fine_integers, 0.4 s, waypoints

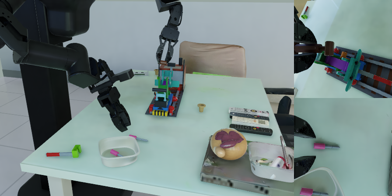R 297 -222 59, 45 2 -89, 6 -100 1, 38. L 361 125 235, -15 -44 -89, 92 27 -28, 20. Camera 648 -1114 556, -26 89 -37, 96 28 0
29749,-22182,5866,-30445,-941,-7316,3831,36081,12474,23486,16900,23854,-6865,1951

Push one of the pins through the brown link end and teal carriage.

29648,-22186,5756,-30461,-954,-7282,3818,36839,13083,23467,18918,22359,-5961,0
